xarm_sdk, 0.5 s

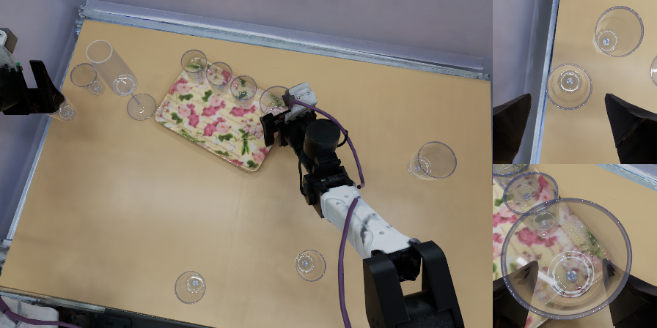R 540 -34 64, 78 55 -29, 57 -82 -2, 70. L 470 490 119, 67 12 -73, 17 -99 0, 82. Camera 234 -11 757, 24 4 -97, 16 -99 0
right.set_servo_cartesian([539.7, -34.1, 63.9, -175.7, -73.1, 30.9])
right.set_gripper_position(714)
left.set_servo_cartesian([469.5, 489.5, 118.6, -179.9, -43.2, 9.6])
left.set_gripper_position(840)

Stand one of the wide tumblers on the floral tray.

right.set_servo_cartesian([553.6, -24.0, 55.0, -177.2, -75.5, 32.0])
right.set_gripper_position(520)
left.set_servo_cartesian([469.5, 489.4, 118.7, -179.9, -43.2, 9.6])
left.set_gripper_position(847)
